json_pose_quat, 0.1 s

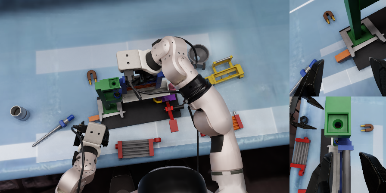R 347 54 236, -5 61 -79, 100 8 0, 34. L 252 177 88, 76 -7 -65, -27 -93 -23, 63. Camera 86 37 952, 28 -3 -96, -10 -100 0
{"right": {"position": [0.347, 0.054, 0.236], "rotation": [0.238, -0.642, -0.695, -0.222], "gripper": 0.034}, "left": {"position": [0.252, 0.177, 0.088], "rotation": [0.045, -0.891, 0.175, -0.416], "gripper": 0.063}}

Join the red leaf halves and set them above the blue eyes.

{"left": {"position": [0.240, 0.136, 0.093], "rotation": [0.025, -0.886, 0.240, -0.397], "gripper": 0.064}}
